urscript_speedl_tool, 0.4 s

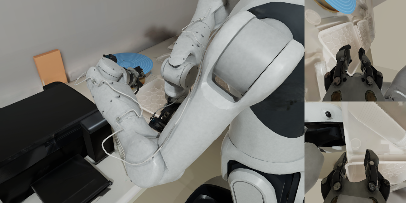R 72 590 614, -5 100 -5, -77 -1 64, 54. L -48 463 788, 39 46 79, 57 -80 18, 22. Camera 664, 0 59 80, 100 0 0

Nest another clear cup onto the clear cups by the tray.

speedl(in_tool([-0.007, 0.002, 0.085, 0.00, 0.00, 0.00]), a=5) # right
rq_move(141) # right
speedl(in_tool([0.000, 0.000, 0.000, 0.00, 0.00, 0.00]), a=5) # left
rq_move(208) # left
